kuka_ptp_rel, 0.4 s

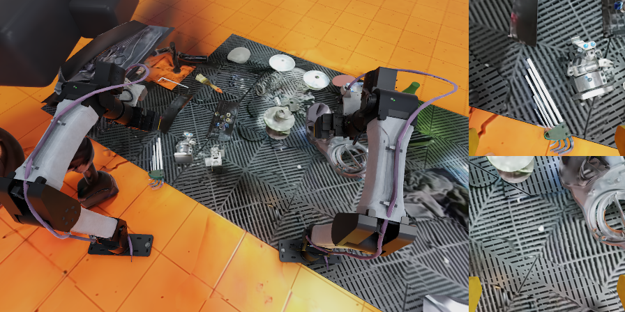R joints -12 77 98 -85 -7 -12, 271 -345 298, 45 3 -89, 3 -100 -2, 94. L joints -8 82 87 -67 3 2, 328 255 244, 46 -12 -88, -20 -98 3, 94. Camera -173 -49 848, 54 0 -84, 3 -100 2

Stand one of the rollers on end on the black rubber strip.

L: PTP_REL {A1 -4.81, A2 4.44, A3 -1.74, A4 6.76, A5 -0.88, A6 -1.22}
L: GRIP(33.9)
